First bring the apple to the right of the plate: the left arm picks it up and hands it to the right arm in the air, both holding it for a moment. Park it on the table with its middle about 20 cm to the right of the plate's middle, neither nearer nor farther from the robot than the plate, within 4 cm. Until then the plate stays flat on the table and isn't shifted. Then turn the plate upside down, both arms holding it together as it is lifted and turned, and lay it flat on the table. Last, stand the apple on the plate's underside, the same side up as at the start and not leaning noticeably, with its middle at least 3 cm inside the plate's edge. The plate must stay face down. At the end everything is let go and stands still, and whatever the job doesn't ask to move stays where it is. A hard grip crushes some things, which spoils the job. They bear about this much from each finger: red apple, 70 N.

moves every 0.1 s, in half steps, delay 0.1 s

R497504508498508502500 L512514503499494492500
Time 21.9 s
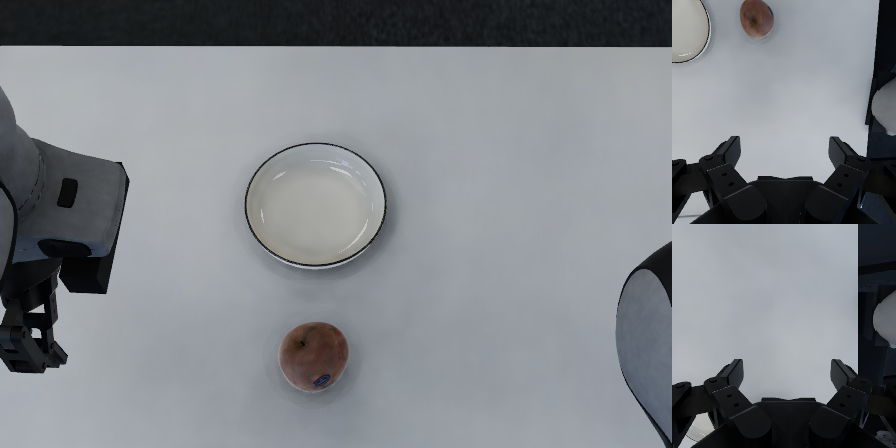C562 R567663302498600499488499401085e556579185 L441665314502600498495498400085e432578198

R491508517494518506500 L523528508497488484500
R486514529493526511500 L537548515496480476500
R485516537491530511500 L545554519496476472500
R490508525494518506500 L531534512499486482500
R490508523494520506500 L529532510499488482500
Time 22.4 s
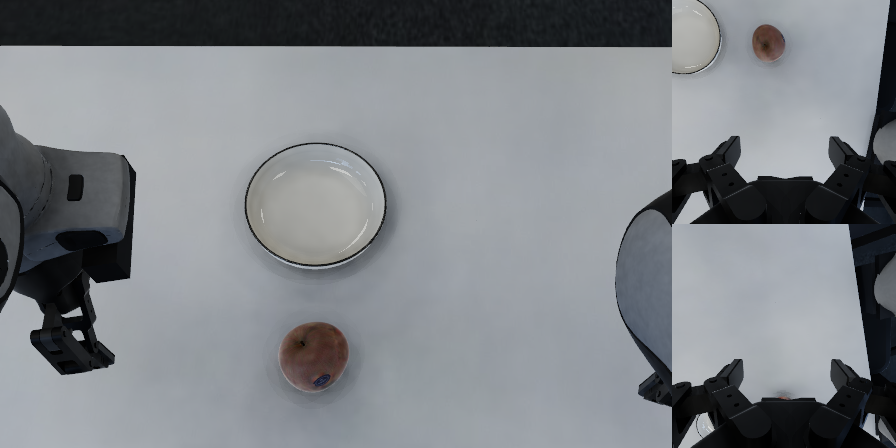C562 R564666307490599495470492405085e557575194 L449674316519598496509495401085e431575204

R486510527493530509500 L539538513496480474500
R490510523494518506500 L531536512497486480500
R490512527494518506500 L529540514499486482500
R486508527493528511500 L539534517498480476500
R489510521495518508500 L529536510499486480500
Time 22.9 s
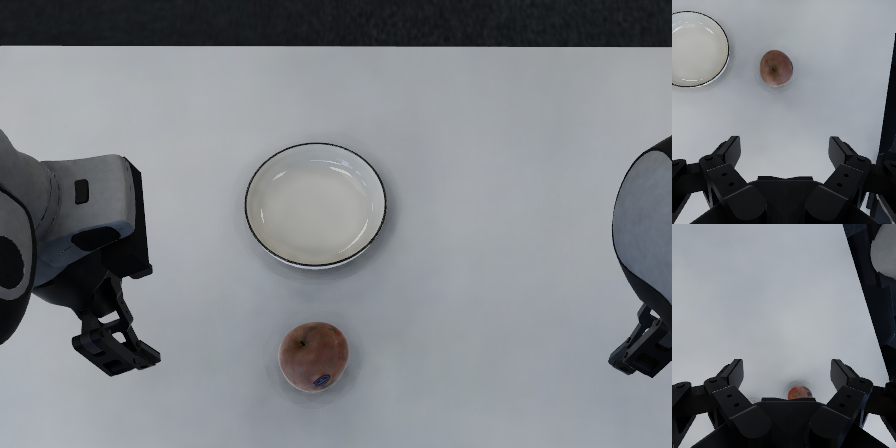C562 R561669313482598493451485414085e557572203 L456682319536593498522490403085e429573211

R490512527492518507500 L527544512497486482500
R484510527493528509500 L539534517496480474500
R489508521494520506500 L531532512499486482500
R492512525494520506500 L529542512499486484500
R486510529491528509500 L539536517498480474500
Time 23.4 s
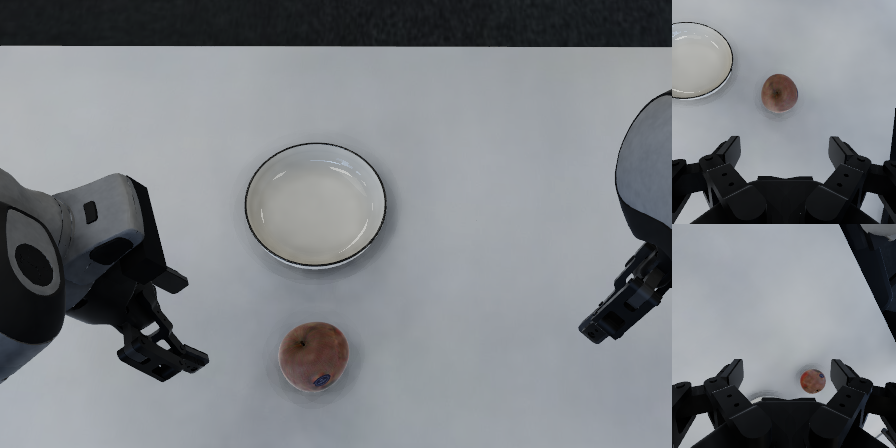C562 R559672319474596491437476426085e558571213 L464692321552586502533482407085e428571223

R488508523493518509500 L529536512499486480500
R490512527490518507500 L527544514499486484500
R486510527489526509500 L539532519498478476500
R489508521490518507500 L529534512499486480500
R492512523490514505500 L523540510497490486500
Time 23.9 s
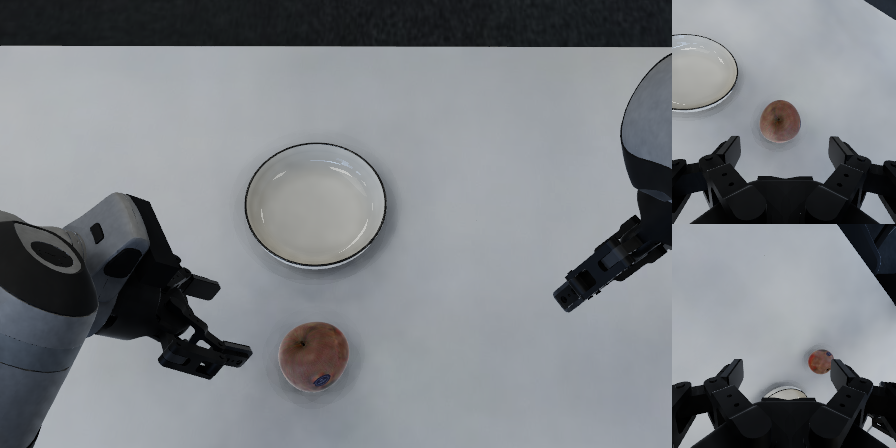C562 R555674325465593489425466443085e559570221 L473701324567574510543472414085e430570236

R491506519488518505500 L525520520499484482500
R487506521488518505500 L529534512499484480500
R493506515492510503500 L518528505499492490500
R495504510494508502500 L515512511501494492500
R495502510494510504500 L511510509499492492500
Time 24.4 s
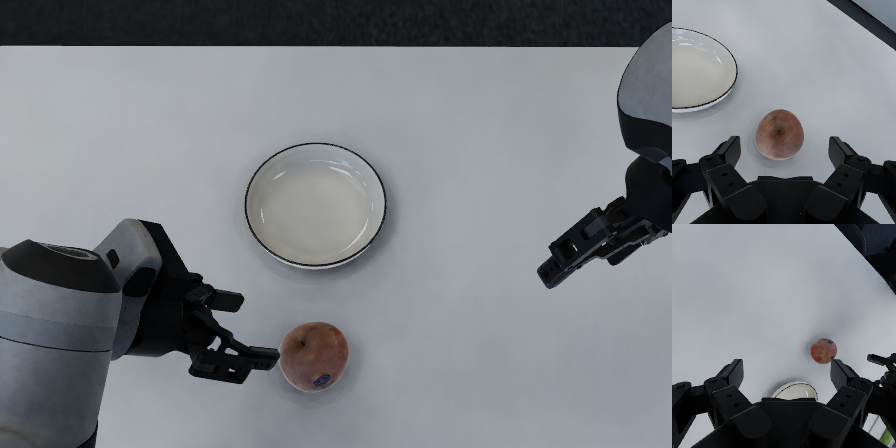C562 R553677329461591486420459456085e561570229 L478708326574565515548465419085e436572249

R495504512494508504500 L514520505499492490500
R497504510494506502500 L513518507499494492500
R497502508496506502500 L511510509502494494500
R495502508496506502500 L508510505500496494500
R497504508496508502500 L510514503500496494500
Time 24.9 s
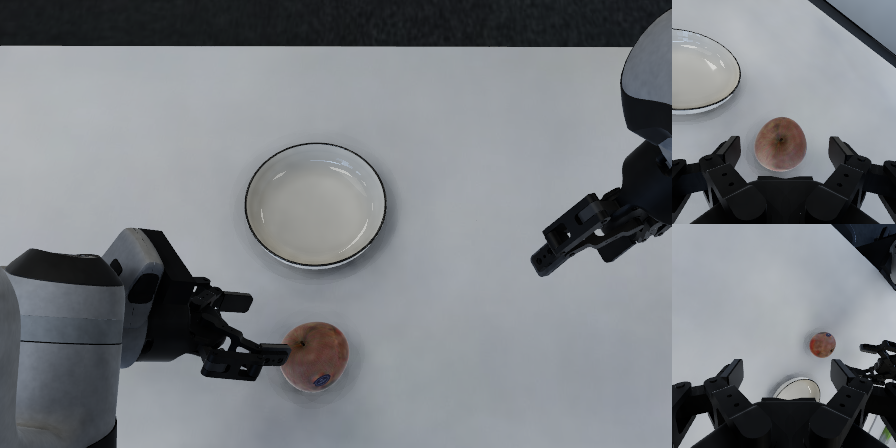C562 R552677331457589485418455464085e561571232 L481711327577560520550461423085e438573254

R497504508496506502500 L510514505500496494500
R498500506 L506508506
L504502504
hold
hold
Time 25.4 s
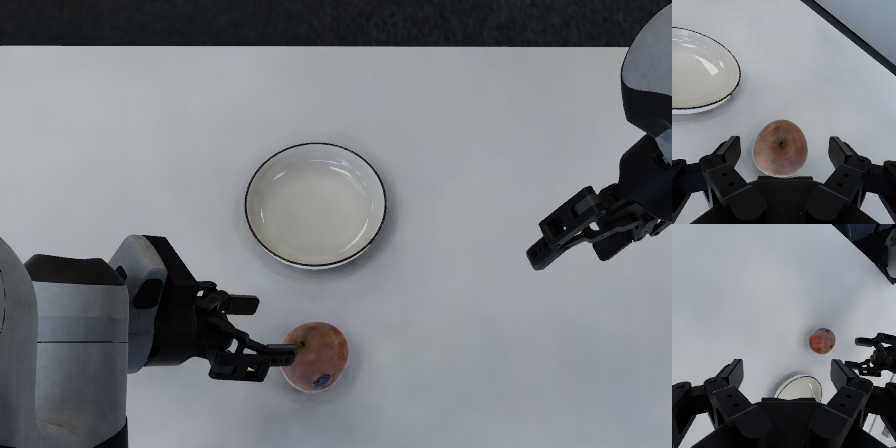C562 R552678332456589485418454467085e562571234 L483713328579558521550459424085e440574257

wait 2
L504508500
L506512500
L508516501
L508514503
L508512501
L508512499
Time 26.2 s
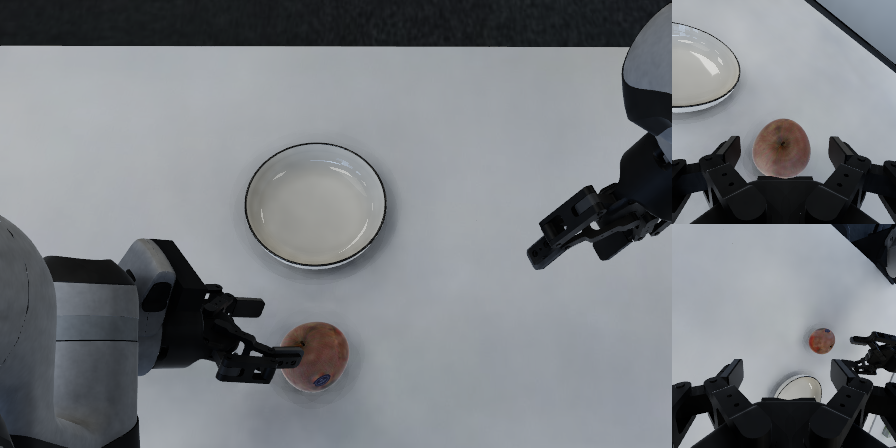C562 R552678332456588485418453467085e562571234 L484715328579558521551459424085e442575260

L508512501
L508514501
L508514501
L508512501
L508512501
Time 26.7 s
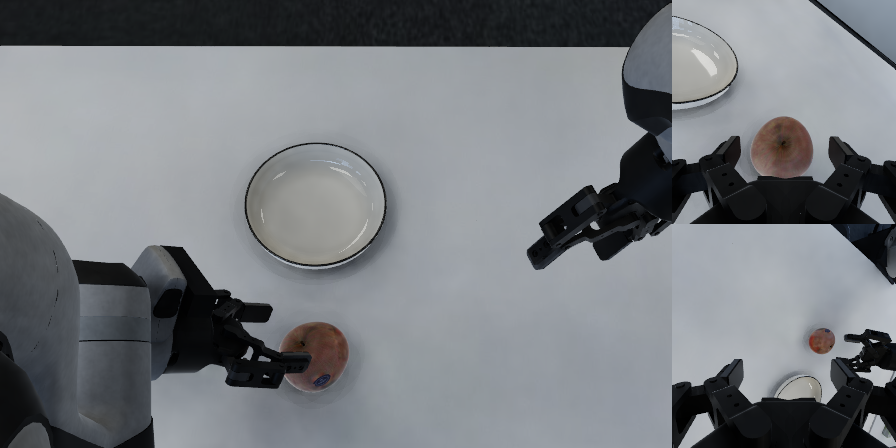C562 R552678332456588485418453467085e562571234 L486719328579558521551459424085e444577263

L508514499
L508514499
L508512501
L508512503
L506512502
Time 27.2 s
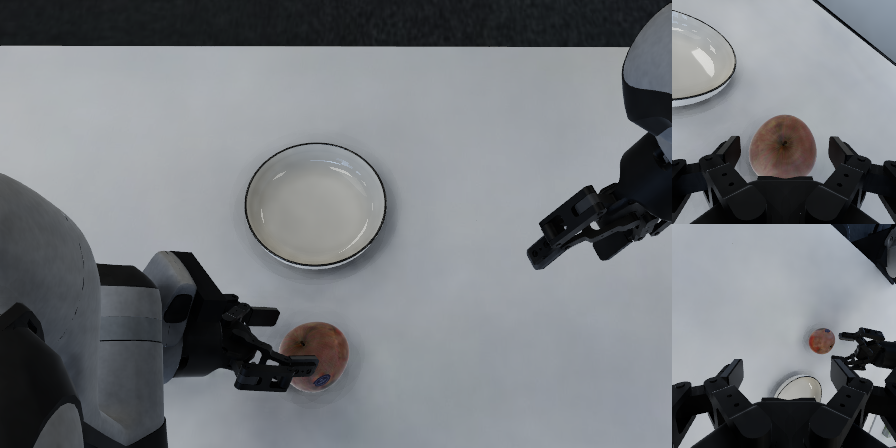C562 R552678332456588485418453467085e562571234 L488722328579558521551459424085e446578266

L506512500
L506510500
L508512499
L510514501
L510514499
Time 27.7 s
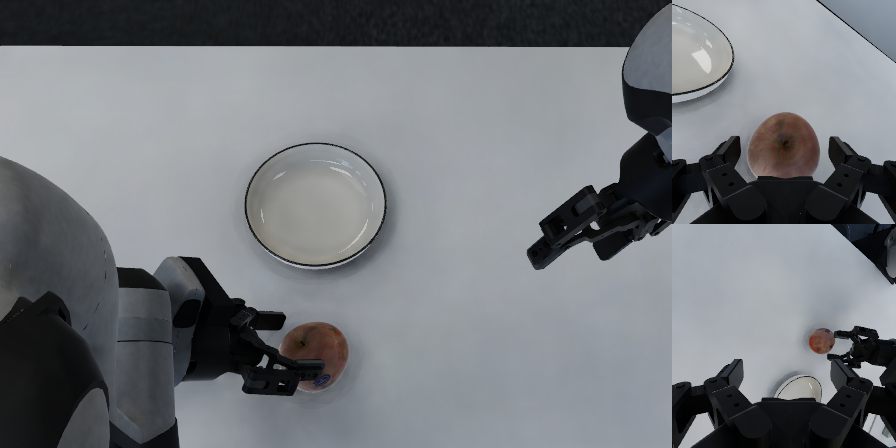C562 R552678332456588485418453467085e562571234 L490725328579558521551459424085e448580269

L508512499
L508512499
L508512501
L510512499
L508512499
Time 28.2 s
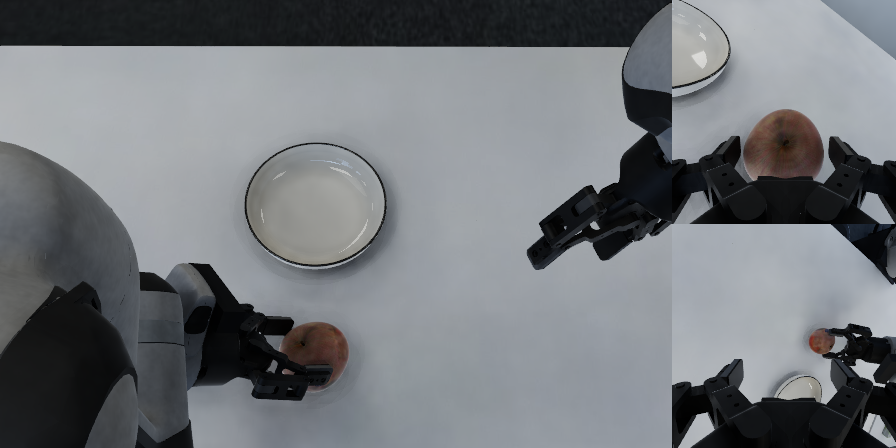C562 R552678332456588485418453467085e562571234 L492728328579558521551459424085e451582272

L508512499
L508514501
L510514501
L506508500
hold
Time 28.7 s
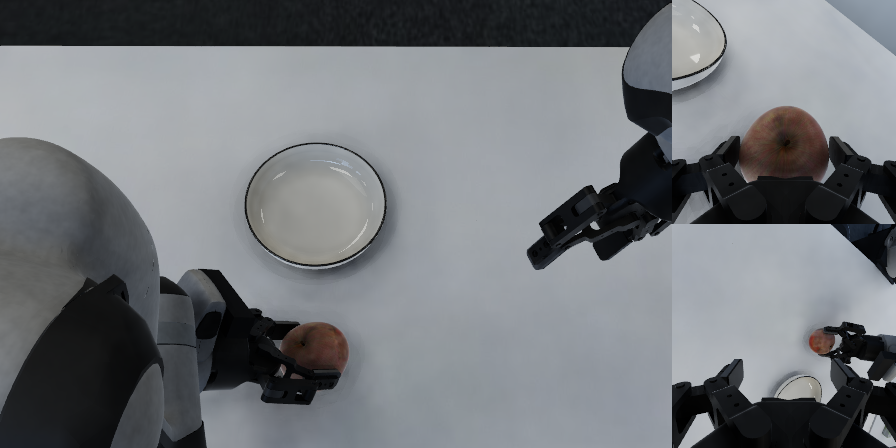C562 R552678332456588485418453467085e562571234 L494731327579558521551459424085e453584274

hold
hold
hold
R495504510494510502500 L498498500500500498460
R489508519488516503500 L498498500500500498460
R484514531482522507500 L500498500500500500460
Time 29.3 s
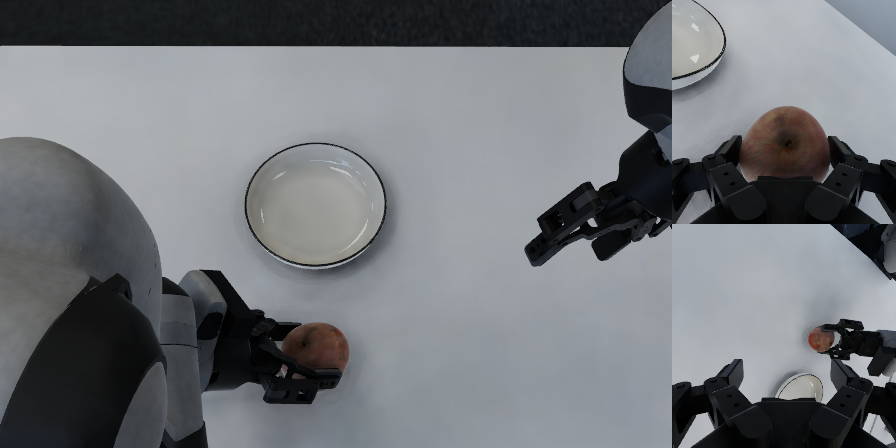C562 R551678333454588485417452473085e562571236 L494731327579558521550459424081e453584274

R482516535478528508500 L502500500500500500460
R481516537479530510500 L502474502500500500460
R483516537478530508500 L504446504500500500460
R484512533480526507500 L513428515
R486510527482520505500 L522432525
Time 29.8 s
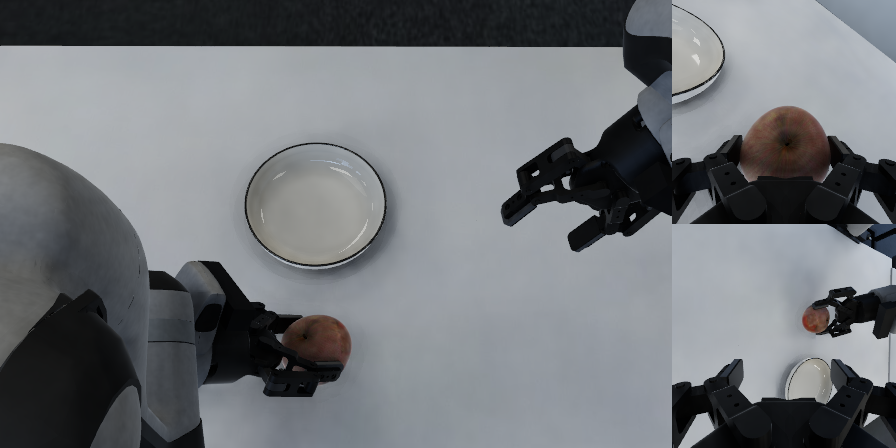C562 R546683342444581482418444504085e564575249 L495724328579557522550459424080e451581270

R488508523484518505500 L528446530
R488508523484518505500 L535458542
R488510525484518505500 L540466549
R488510525484516505500 L544474553
R493504517490510503500 L528486534
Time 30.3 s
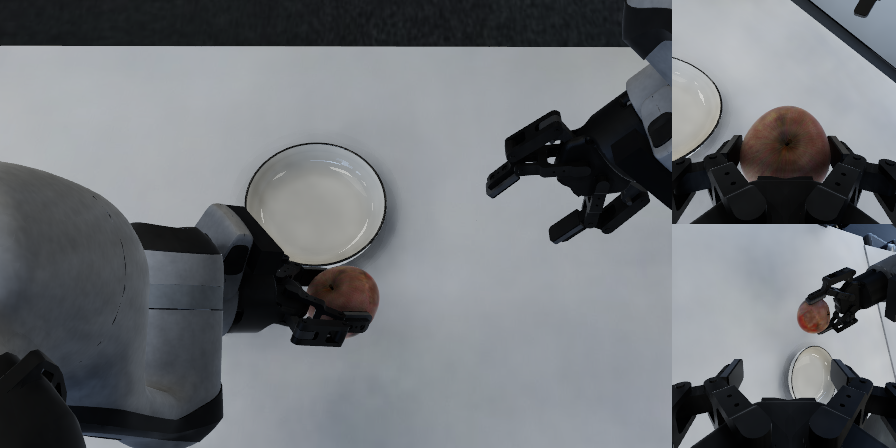C562 R543686348437575480423442527085e566579257 L503712338579557522550459424080e449577263

R493504515488510503500 L526486534
R491506519484516503500 L533482542
R488512525482516505500 L548474559
R493510519490510503500 L533484540
R493504515490510503500 L526488534
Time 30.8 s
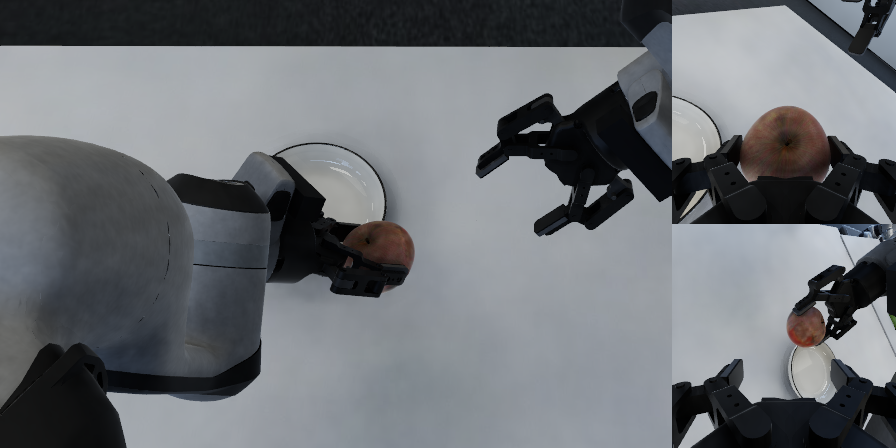C562 R541688353432570479429444543085e567582264 L512707349579557522550459424080e452579265

R491502517486514503500 L529482540
R489508519484514505500 L540476551
R491510519486510503500 L533484540
R489506521484512503500 L513496517
R488506525480514503500 L502498506
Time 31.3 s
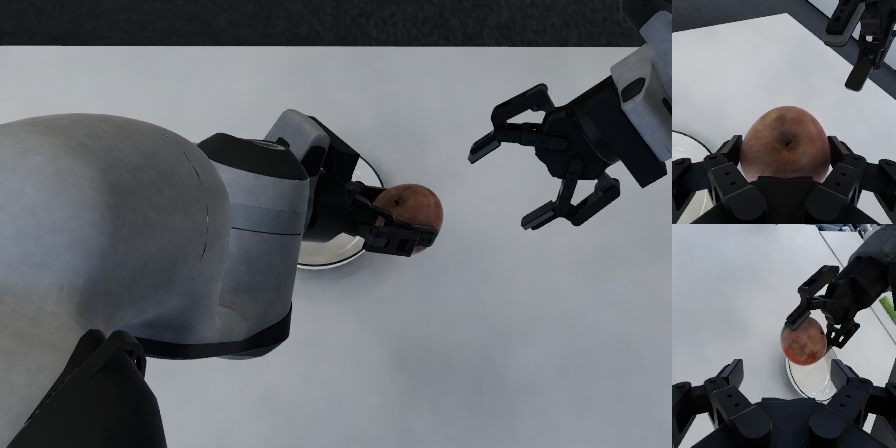C562 R539690357428566479436448557085e568586269 L520703358579557521550459424080e455581268

R488510525482514505500
R493508515490508503500
R495502508492506503500
R495500508490506501500
R493504515490508503500
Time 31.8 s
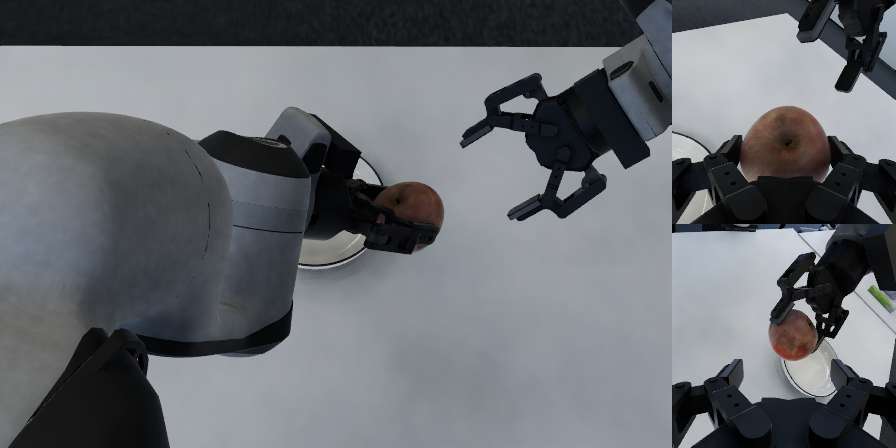C562 R536691361424561478444454569085e569590274 L520703358579558521550459424080e455581268

R495506514490508503500
R493504513490508503500
R495504510490508501500
R496502506494504500500
hold
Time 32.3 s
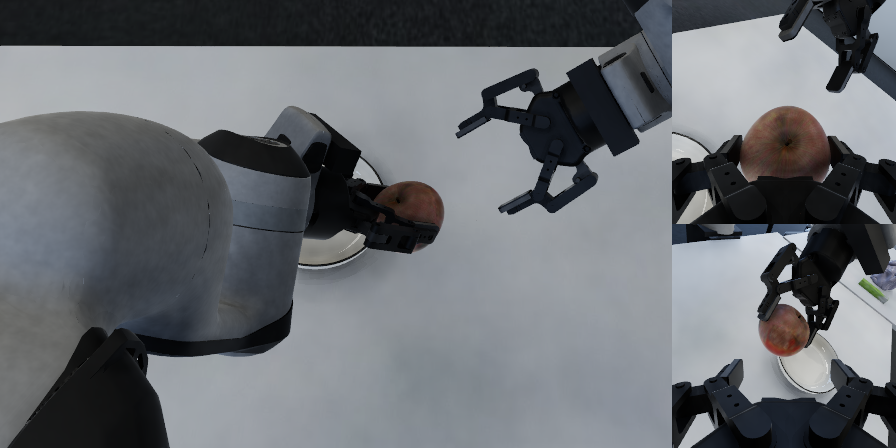C562 R535693364421557479450459576085e569593277 L520703358579558521550459424080e455581268

hold
hold
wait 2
R483510491
R467518484
R446530478
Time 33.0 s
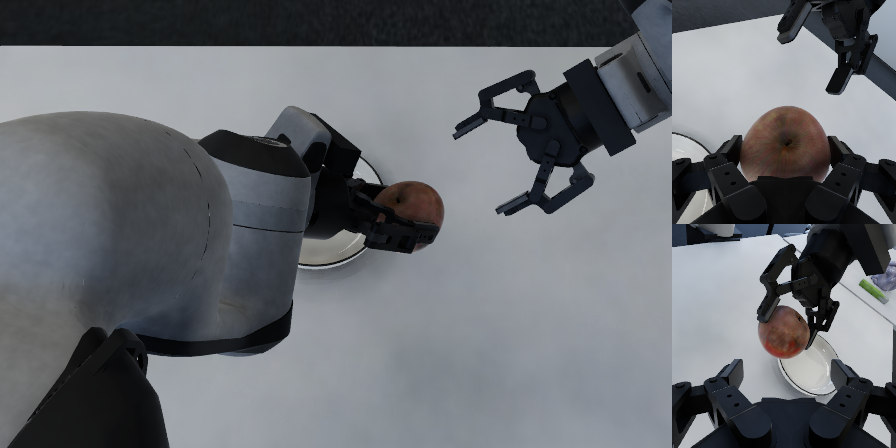C562 R533694364421557478449460576085e569593278 L520702358579558521550459424080e455581268

R444528478
R465518484
R475514488
R477510492
R469516488
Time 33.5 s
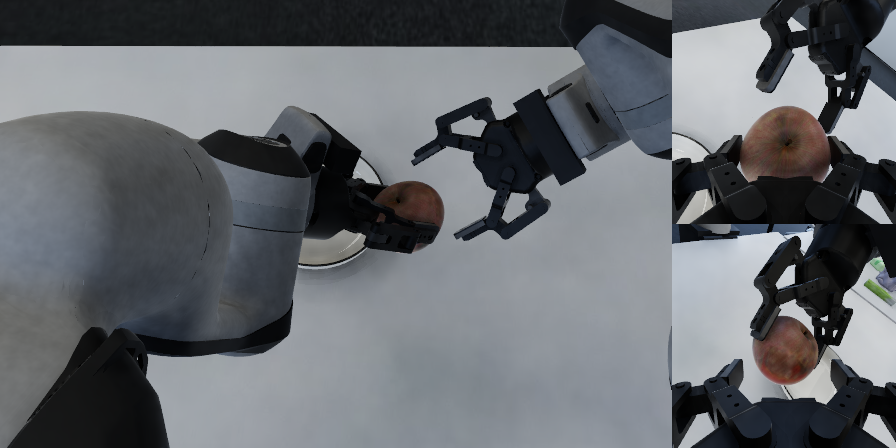C562 R523699359421557478449460576085e565592277 L520702358579558521550459424080e455581268

R479510493
R488504497
R492502497
R486506495
R484508495
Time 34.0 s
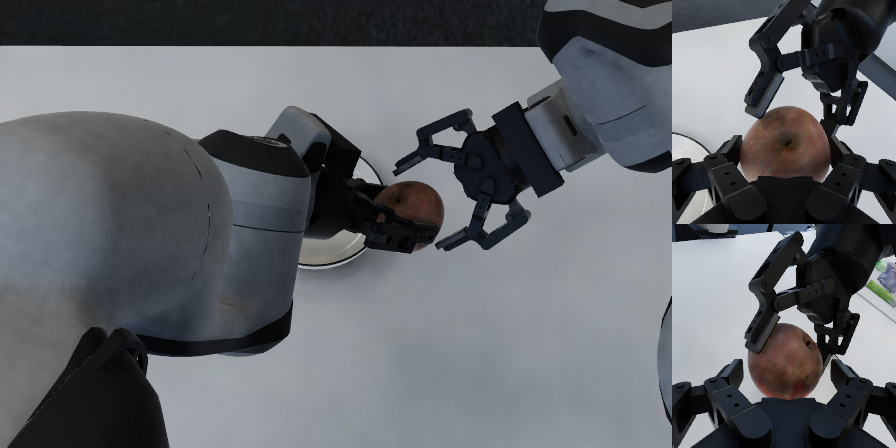C562 R518701357421557478449460576085e564591277 L520702358579558521550459424080e455581268

R486506495
R488506495
R490506497
R494504498
hold
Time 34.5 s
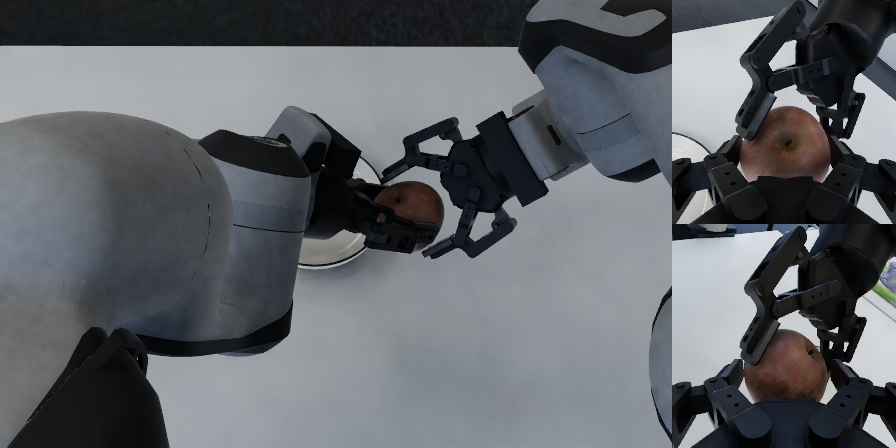C562 R515703356421557478449460576085e563591277 L520702358579558521550459424080e455581268

hold
hold
hold
R500500500502500500460
R500500500502500500460
R500498500500500500460
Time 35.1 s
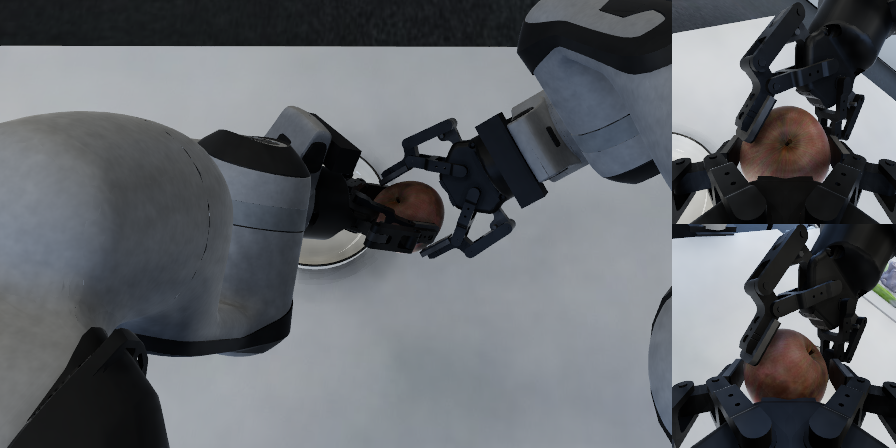C562 R515703356421557478449459576079e563591276 L519703358579558521551459424080e455581268

R498498500500500500460
R498500500500500500460
R498500500500500500460
hold
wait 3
L502500498500500500514
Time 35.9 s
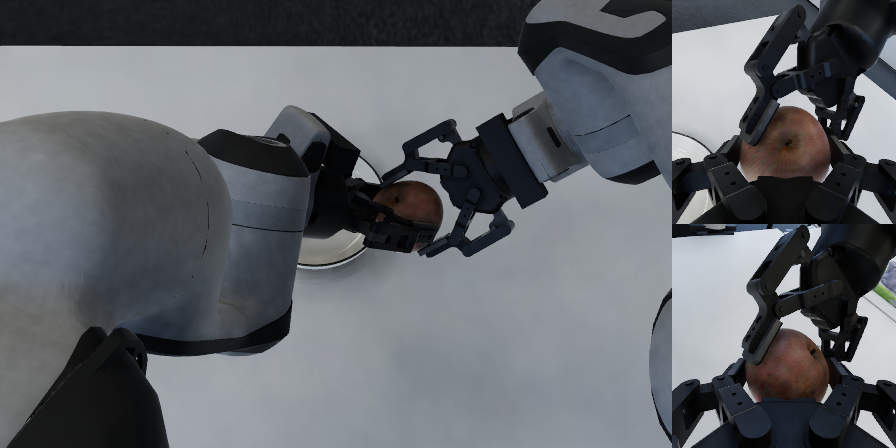C562 R515703356421558478449459576076e563591276 L519703358579558522551459424080e455581268

L502500498500500500505
L498500496500500500505
L492498497
L483496493
R504500504 L477492490
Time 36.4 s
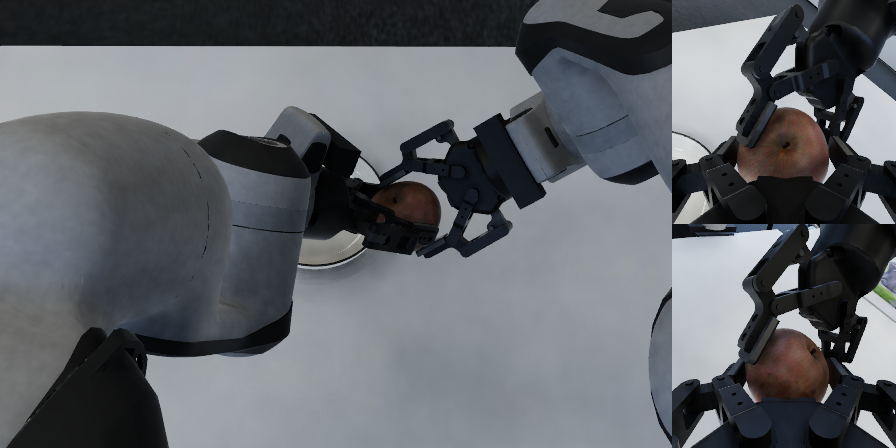C562 R514703356421557478449459576076e563591276 L519702358579558521551459424085e454581268

R508502503 L469490486
R510502505 L467490482
R515504507 L459490481
R517504507 L453488481
R531518516 L447478484
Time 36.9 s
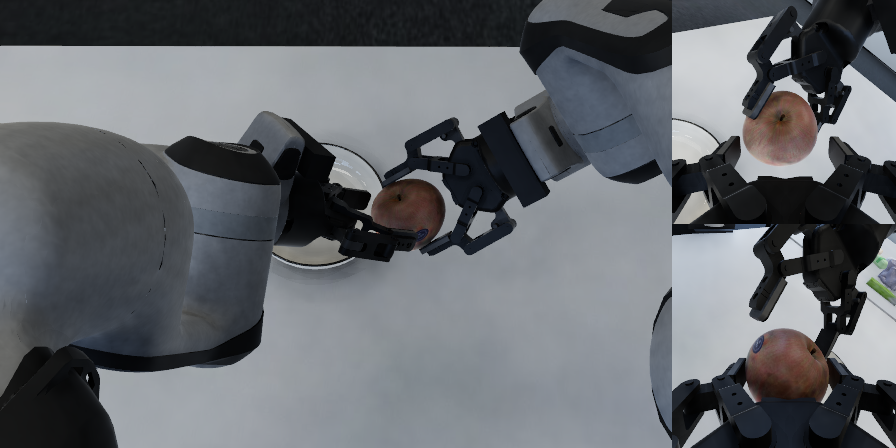C562 R516704357421558479450459576076e563592277 L513700354579557521551459424085e450578264

R544530527 L449472486502504502500
R553540534 L460476495508512503500
R553540534 L472484500512518503500
R550536533 L478492506514520503500
R531520520 L484496505510512503500
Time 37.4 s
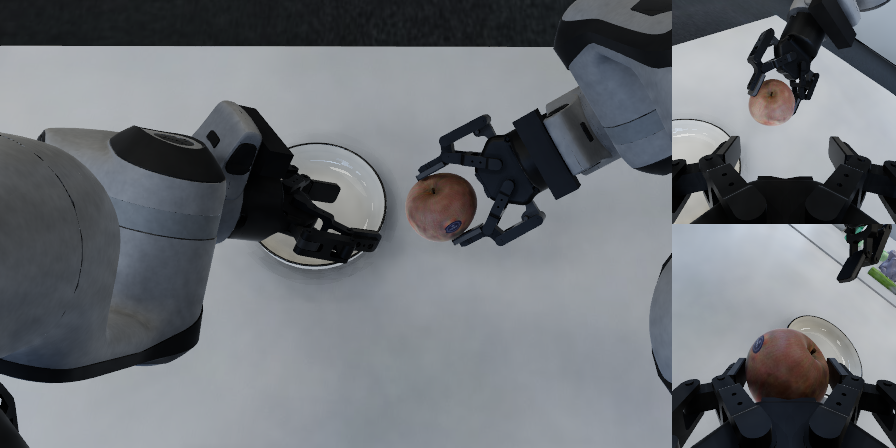C562 R527712365421558479450459576076e567600285 L504693352580557518543465417085e445575259

R533524520 L484496505510512503500
R540530525 L484494503512516505500
R550540533 L480490507514518505500
R535526520 L482494507508512503500
R515526507 L486496503510514501500
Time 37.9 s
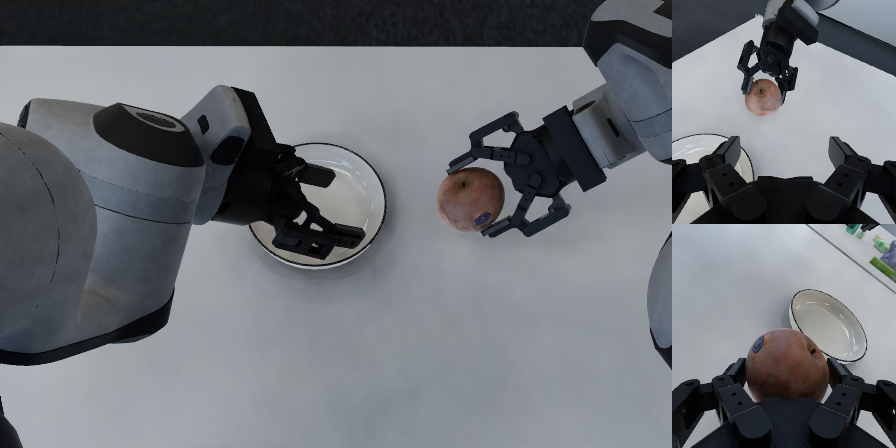C562 R537721372421558479450459576076e571610291 L501691354581557513532475409085e444575259

R504528502 L484494505514518503500
R506540502 L479492510514518503500
R510528501 L482498505508510503500
R506514502 L486498503508512503500
R502512500 L486496505512518505500
